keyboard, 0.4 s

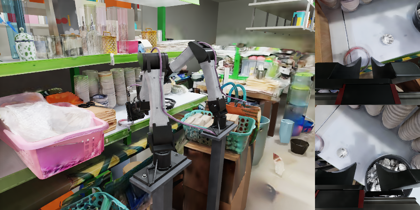R -70 358 1276, -76 63 14, 9 -11 99, 66. L -146 412 1077, -52 44 74, 82 2 56, 32. Camera 434, 0 29 96, 100 0 0

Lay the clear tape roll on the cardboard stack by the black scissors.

R> d26 f2 w35 i1 e6 L> f13 s1 x1
